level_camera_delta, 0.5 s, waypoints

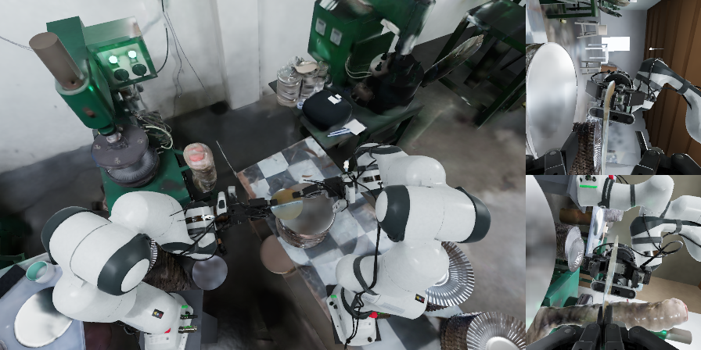R 120 964 481, -98 7 -19, -3 -98 -22, 4. L 43 967 437, 98 0 21, 0 -100 0, 64. Camera 1211, 0 86 51, 100 0 0

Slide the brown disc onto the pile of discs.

R495499497500500498496 L500499498500500500501
